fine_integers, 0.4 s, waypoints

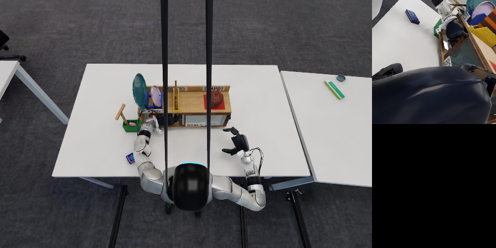R 246 -179 159, 18 94 -30, 81 3 58, 89, tips -24 29 118, -27 133 118, -53 46 56. L 429 117 63, 74 -4 -67, -3 -100 3, 60, tips 13 48 125, 17 124 124, 51 52 62. Camera -139 14 1049, 46 0 -89, 4 -100 2
24552,-17945,15859,-11770,-19057,-15369,8862,-2369,2935,11781,-2699,13288,11846,-5273,4644,5579,42905,11675,6308,28363,-312,12629,6047,1269,4831,12504,1698,12448,12365,5078,5207,6178

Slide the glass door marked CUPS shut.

24550,-17930,15863,-11753,-19049,-15371,9398,-2366,2960,11787,-2692,13258,11852,-5273,4645,5578,35452,12588,6699,28424,-283,12623,6821,1256,4877,12506,1683,12380,12365,5077,5207,6176
